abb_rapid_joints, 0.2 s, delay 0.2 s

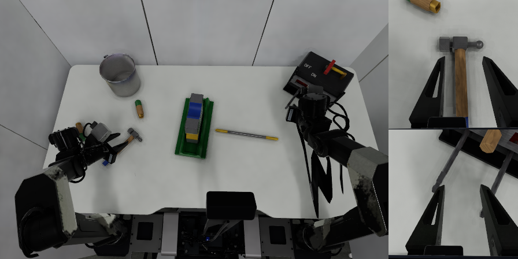R joints 13 99 -52 -6 -19 12, 402 -295 101, 76 -17 -62, -17 -98 6, 40. L joints 22 89 -29 -5 -48 47, 288 315 60, 62 -53 -57, -65 -76 -1, 43. Camera 8 42 824, 39 3 -92, 3 -100 -2
T_ROB_R: MoveAbsJ [12.6,98.8,-52.1,-5.5,-19.0,12.3], vmax, fine, tool0;
T_ROB_R: g_MoveTo 40.3;
T_ROB_L: MoveAbsJ [21.6,89.5,-29.4,-5.2,-48.1,47.0], vmax, fine, tool0;
T_ROB_L: g_MoveTo 42.6;

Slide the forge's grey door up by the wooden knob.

T_ROB_R: MoveAbsJ [15.6,103.7,-61.0,1.5,-32.1,26.3], vmax, fine, tool0;
T_ROB_R: g_MoveTo 41.2;
T_ROB_L: g_MoveTo 43.3;
